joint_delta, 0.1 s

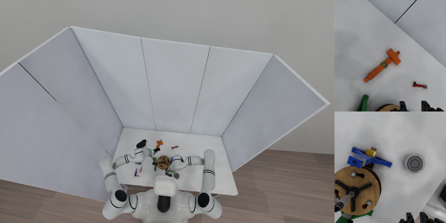R joints 70 88 -146 -105 -105 -69 -25, 218 -16 140, -3 22 -98, -90 -43 -6, 19. L joints -52 -81 127 104 128 67 79, 413 79 198, 43 -29 -85, 35 -81 46, 33. Camera -51 -41 1334, 63 2 -77, 2 -100 -2

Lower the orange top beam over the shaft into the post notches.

R500500500500500500500501 L467540555504485455702500
